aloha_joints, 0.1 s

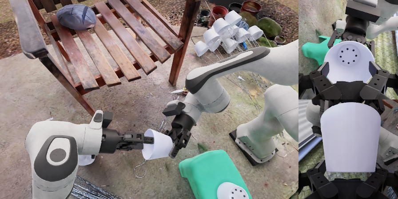R joints 79 -9 -18 -149 113 111 -130, 88 58 372, -50 87 1, 42 25 -87, 85. L joints -16 -48 -21 -161 -83 98 -22, 142 103 405, -38 -82 -42, -18 -38 91, 80. Camera 18 156 969, 42 -22 -88, -45 -89 0
[-0.272, -0.837, -0.369, -2.805, -1.452, 1.717, -0.391, 0.94, 1.378, -0.164, -0.319, -2.596, 1.977, 1.935, -2.263, 1.00]

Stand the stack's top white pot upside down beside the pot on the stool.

[-0.272, -0.839, -0.369, -2.806, -1.452, 1.717, -0.391, 0.94, 1.378, -0.149, -0.321, -2.587, 1.977, 1.928, -2.265, 1.00]
